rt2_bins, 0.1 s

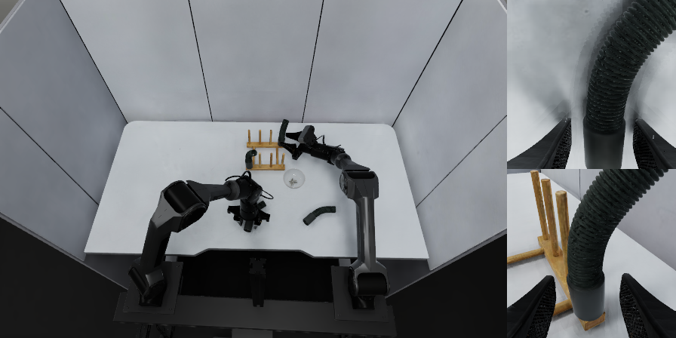R 575 -109 57, 46 86 -20, 88 -47 2, 46. L 232 33 16, -11 3 -99, -21 -98 0, 46. Camera -196 -11 1059, 53 3 -85, 2 -100 -2

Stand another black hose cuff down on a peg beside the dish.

0 122 122 128 125 140 111 138 128 128 128 128 128 128 138
